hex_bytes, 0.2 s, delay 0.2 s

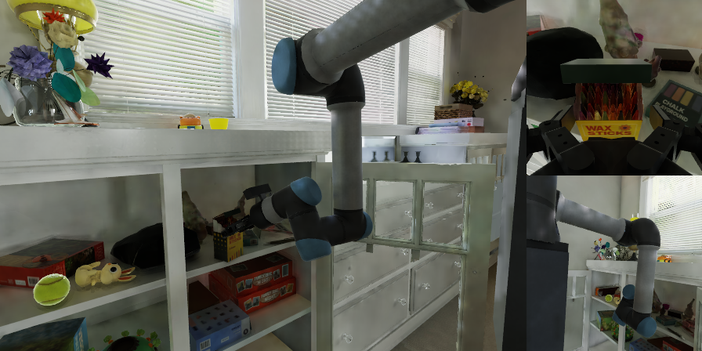R -93 261 827, -71 50 50, 58 0 82, 85. Camera 349, 0 11 99, 100 2 0

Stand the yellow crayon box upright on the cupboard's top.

80080080080180280B2B4
